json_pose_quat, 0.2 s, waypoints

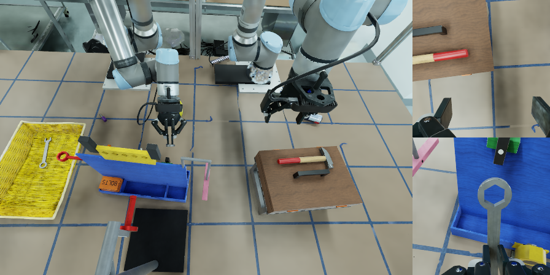R 511 -87 149, 69 1 -73, 12 -99 10, 13. L 549 261 356, 12 1 -99, -4 -100 -2, 87. Camera 860 13 813, -48 5 -87, 1 100 5
{"right": {"position": [0.511, -0.087, 0.149], "rotation": [0.025, 0.927, 0.074, 0.368], "gripper": 0.013}, "left": {"position": [0.549, 0.261, 0.356], "rotation": [0.009, -0.998, 0.023, -0.061], "gripper": 0.087}}

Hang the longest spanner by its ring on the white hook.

{"right": {"position": [0.530, -0.152, 0.174], "rotation": [0.025, 0.895, -0.034, 0.443], "gripper": 0.000}}
